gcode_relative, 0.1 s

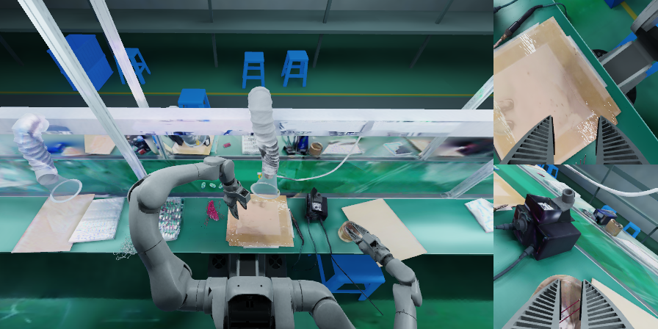R 375 -562 93, 85 24 -47, 46 -77 44, 27. L 410 38 191, -14 -21 -97, -82 57 0, 60. Camera -111 11 1214, 64 0 -77, 0 -100 0

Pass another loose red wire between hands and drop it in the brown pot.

T1 G91 G1 X-0.5 Y-0.4 Z0.9 A0.0 B0.0 C-0.2 S30.3
T2 G91 G1 X0.0 Y0.0 Z0.0 A0.0 B0.0 C0.0 S62.0
